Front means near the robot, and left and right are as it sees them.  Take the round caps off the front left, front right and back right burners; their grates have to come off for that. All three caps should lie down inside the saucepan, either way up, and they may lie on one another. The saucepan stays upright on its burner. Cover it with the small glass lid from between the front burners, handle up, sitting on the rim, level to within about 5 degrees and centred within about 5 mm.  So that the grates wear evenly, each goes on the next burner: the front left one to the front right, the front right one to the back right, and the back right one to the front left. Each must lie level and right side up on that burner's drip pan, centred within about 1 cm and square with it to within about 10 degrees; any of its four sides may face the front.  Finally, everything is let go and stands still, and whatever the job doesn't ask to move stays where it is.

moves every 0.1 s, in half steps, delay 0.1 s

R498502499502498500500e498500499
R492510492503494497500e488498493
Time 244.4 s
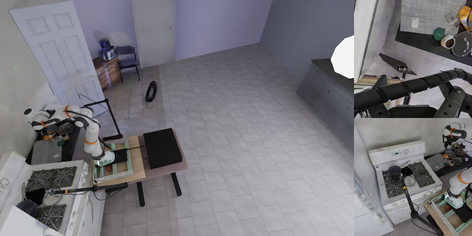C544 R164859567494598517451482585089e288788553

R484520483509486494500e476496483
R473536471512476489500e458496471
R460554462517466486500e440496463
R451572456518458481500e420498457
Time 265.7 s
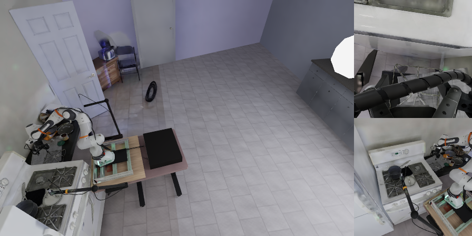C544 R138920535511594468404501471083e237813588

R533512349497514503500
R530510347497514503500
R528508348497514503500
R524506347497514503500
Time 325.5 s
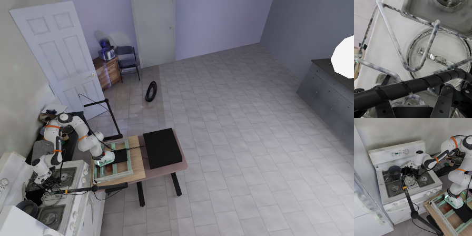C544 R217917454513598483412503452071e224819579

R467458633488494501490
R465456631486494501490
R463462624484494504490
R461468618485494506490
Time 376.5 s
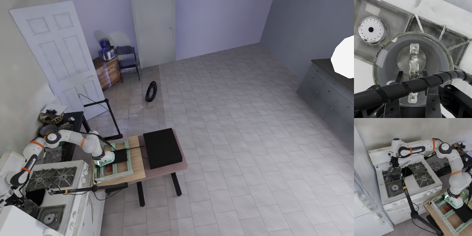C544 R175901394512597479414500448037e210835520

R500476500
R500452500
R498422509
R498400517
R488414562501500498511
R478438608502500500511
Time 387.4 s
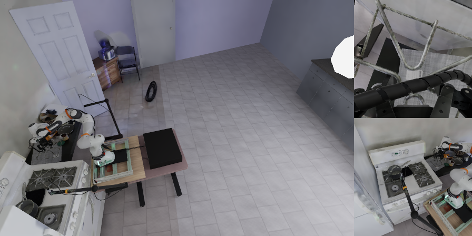C544 R134928561515597481415502447071e236840610

R590406383492502502490
R597438369493502504490
R596456363493504504490
R588462358491504506490
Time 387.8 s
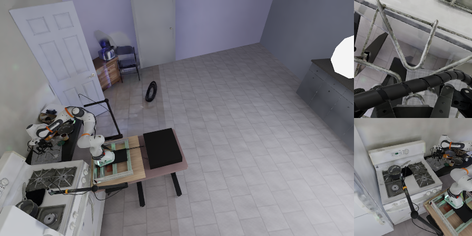C544 R152922540518597483416506447071e242833609

R582458358490504509490
R576454357490504510490
R572450358490506510490
R570450359490506510490
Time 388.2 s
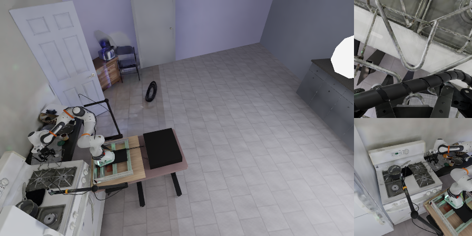C544 R167923521519597483416507447071e243830608

R566448358490506510490
R565450354490504510490
R564450350490504510490
R565450345490504510490
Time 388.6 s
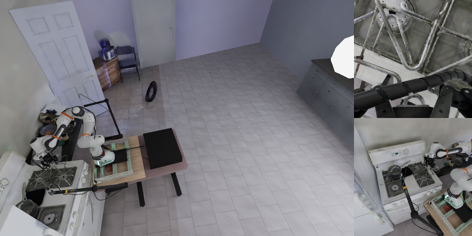C544 R183923502518597483415506447071e241826605

R565448345490504510490
R565446345490504510490
R564446343488502511490
R565444339488502511490
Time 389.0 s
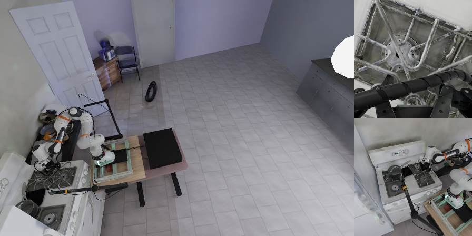C544 R200924483518597484415507448070e235822596

R567444337486502511490
R568442332486504509490
R565440327486504509490e457466395
R563440321486504509490e458468382
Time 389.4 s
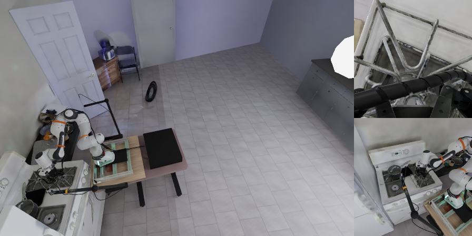C544 R216924464517597485415506448070e228818583

R550440310485502507490
R533442297483502506490
R508444285483504506490
R491442276482504504490
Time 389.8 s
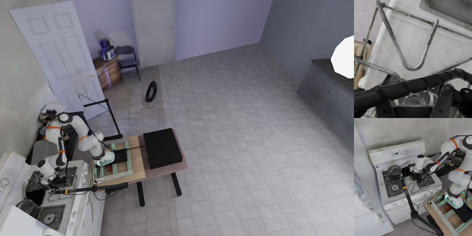C544 R229925444515598485415505447070e222815563

R483450282484504504490
R482458289484504502490
R484470305484504500490
R487478318484504500490
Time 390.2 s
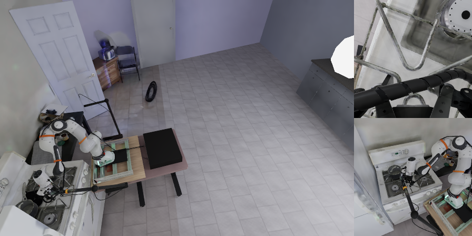C544 R229926421512598485415502448070e218816541

R491486330485504497490
R495490335485504495490
R498492351486504493490
R500492365486504491490
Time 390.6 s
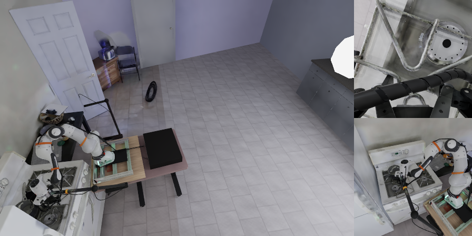C544 R229930402510598484414500449070e218821524

R499490387488502493490
R495486407488502493490
R493482424490502494490
R493482436491502496490
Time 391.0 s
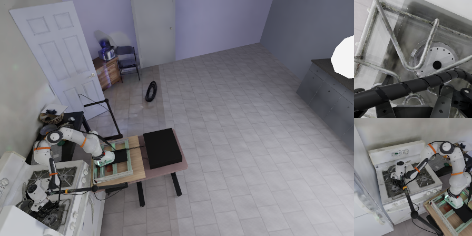C544 R230932395512598482414501449070e217825518

R494480446491500496490
R495478454493500497490
R494478458493500497490
R495476460493500497490
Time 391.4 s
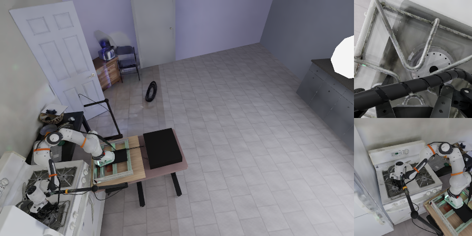C544 R230932393512598481414501449070e217827516

R495476460493500497490
R495476462493500497490
R498478466493500497490
R500482475495500497490
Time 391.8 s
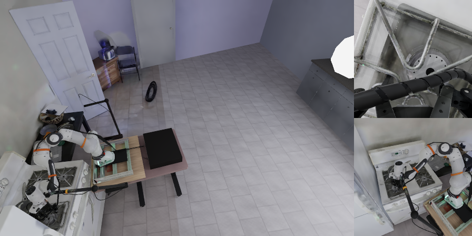C544 R229931390511597480414500449070e217828515

R503488487
R503494495
hold
R501500504
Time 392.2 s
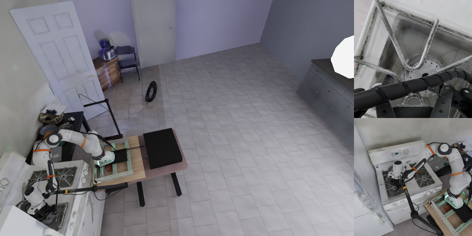C544 R229930387513597478414500450070e216829515

R501500504
R499498504
R499498504
R499498504
R499498504
R499498504
R499500504
R499500504
R501500504
R501500504
R503500503
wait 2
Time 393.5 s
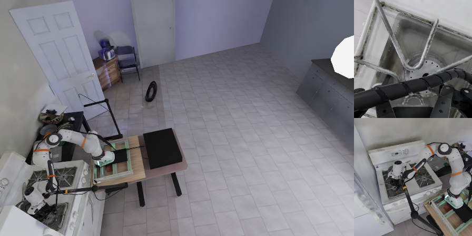C544 R229930388513597479414500450070e216829515

hold
R490502500
R481506498
R472510496
R468514495
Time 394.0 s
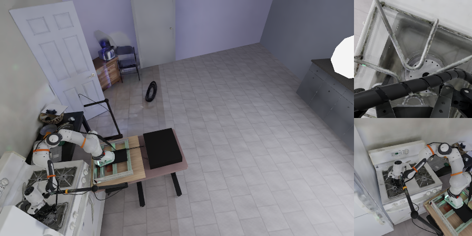C544 R228930388513597478414500449070e216829515

R467518491
R469522489
R476526485
R484528483
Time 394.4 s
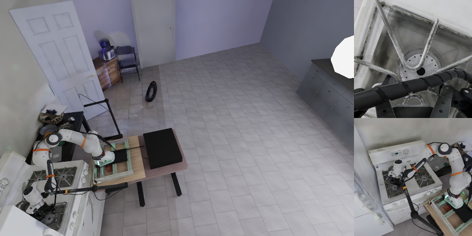C544 R224931389512597479414499449070e215830516

R488528482
R490526482
R494522481
R496518481
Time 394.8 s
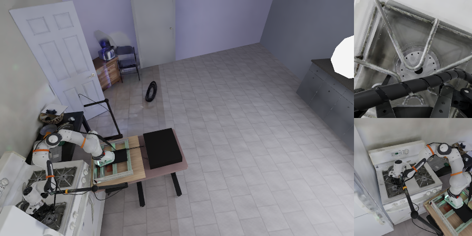C544 R223933389512597479414500449070e214831516

R497516480
R497514480
R497514480
R498512482
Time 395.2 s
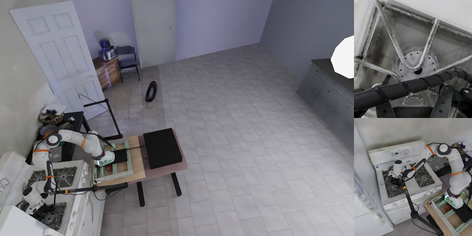C544 R222934389512597479414500449070e214832515

R499510486
R498506492
R496506499
R494504501
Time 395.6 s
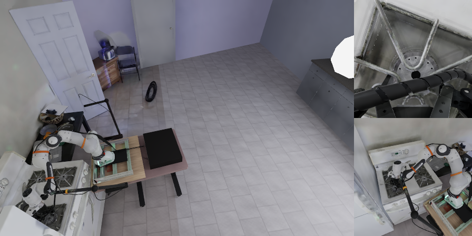C544 R223934387513597479414500449070e214833514

R495504503
R495504503
R495504503
R495504503
R495504503
R495504503
R494504501
R494504501
R495504503500500500514
R495504503502500501500
R495504503505500503500
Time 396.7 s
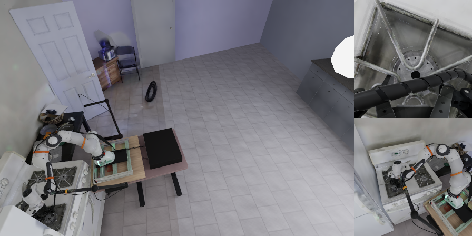C544 R222935387512597479414500449079e214833513

R503504503507500503495
R507502503509500504490
R505504505512500506492
R502508510514500507500
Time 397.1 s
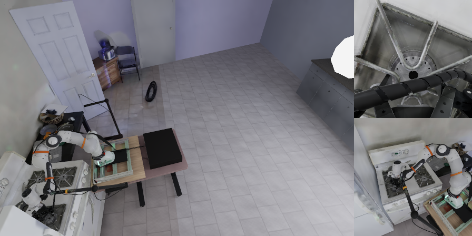C544 R222934386512597479414500449074e215833513

R502508510514500507500
R502508510514500507505
R502510510514500507505
R503508512512500507511
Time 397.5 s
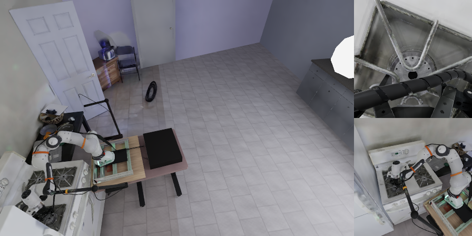C544 R221935386511598481414500449080e215834511

R507504513512500506507
R506488515509500504510
R508472517509500504500
R508458519509500504500
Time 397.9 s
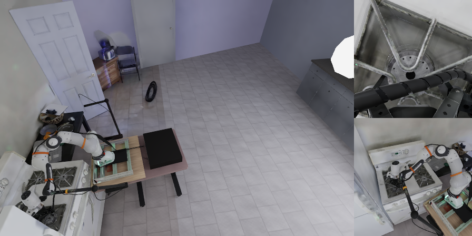C544 R220935386510598483414500449089e216833511

R509444521507500503500
R509440522507500503500
R514444524506500501500
R518454525508500498500
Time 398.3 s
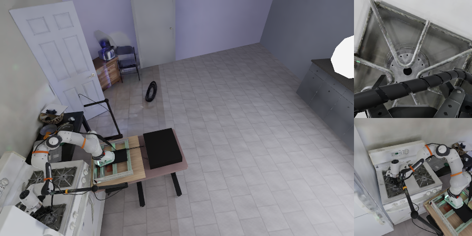C544 R218929386507598483414497449089e217831511

R524464525507500496500
R528474522507500496500
R528480522505500495500
R527484520505500495500
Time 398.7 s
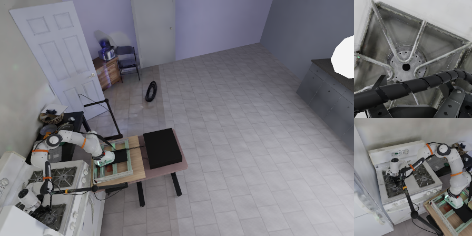C544 R218927386506599484414497450089e217830512

R528484522505500495500
R529484520505500495500
R529484520505500495500
R525486521505498497500
R516490517
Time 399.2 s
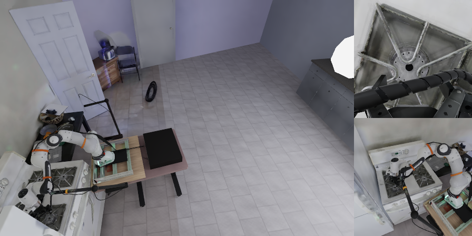C544 R220926387508599485414500450089e217829512

R507496513
R501500506
hold
hold
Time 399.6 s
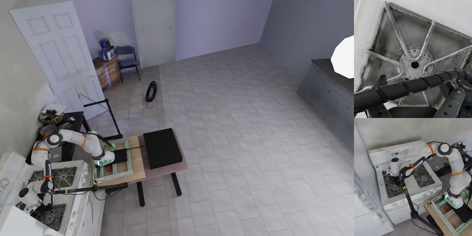C544 R221925389508599487414500449089e218827513

hold
R499500496
R499500496
R499500496
R499500496
R499500496
R499500496
R499500496
R498492517
R495486540498500499500
R491472576
R487460606496500499500
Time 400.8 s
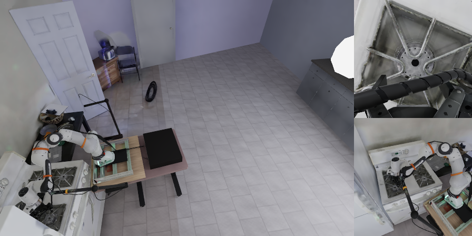C544 R220923394510599486414501449089e217825521

R480448636
R476440655
R469430661
R465424658499500506500
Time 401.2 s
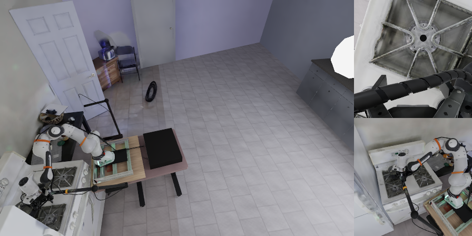C544 R215913414512598485414502449089e218817539

R456412646502500508500
R447404635504500507500
R437392619504500507500
R428386605504498507500
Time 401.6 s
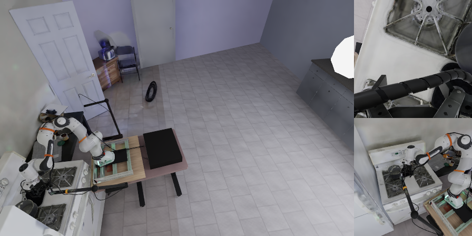C544 R208901433511598486414502449089e223811557

R429388590501498506500
R432392577
R443406556
R452420542497500503500
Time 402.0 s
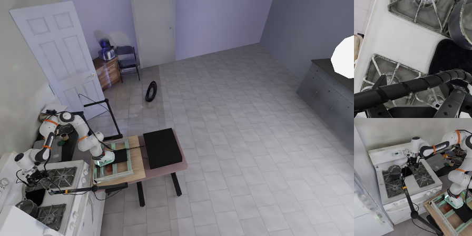C544 R198887447508599489414501449089e228809568

R463436527
R471448517
R476456512
R479462507
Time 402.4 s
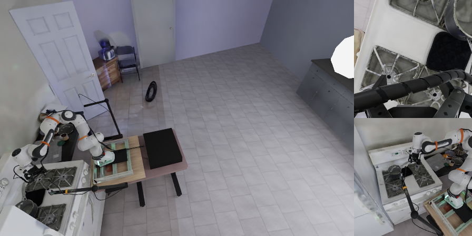C544 R195882451508599489415501448089e230809572

R482468504
R484470502
R484472500
R484474500
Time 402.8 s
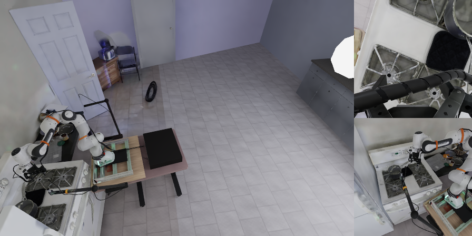C544 R195881451508599489415501448089e230809572

R484474500
R486478501
R492484502
R496492501
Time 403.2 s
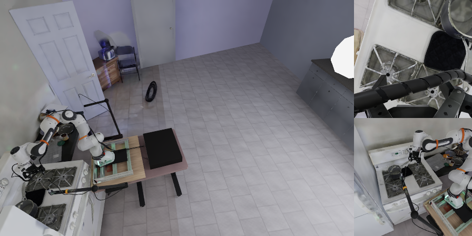C544 R193878452507599487414500449089e230809573

hold
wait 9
R484516512
R467528524500500498500
R435554546497502497500
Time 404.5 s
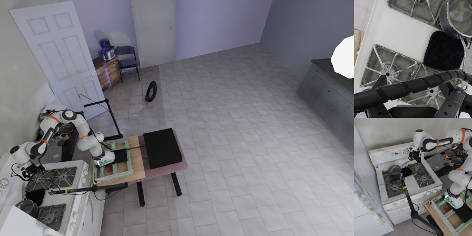C544 R191879453508599488414501449089e230811575

R406572565493504497500
R384584576489506496500
R376590578485506497500
R376594576483504498500
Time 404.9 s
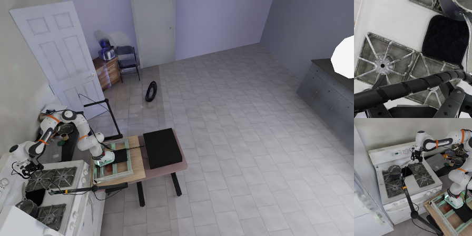C544 R178890465511599487413503451089e228814578

R378596569483504498500
R387606553484502500500
R394616537485502499500
R412624512490500500500
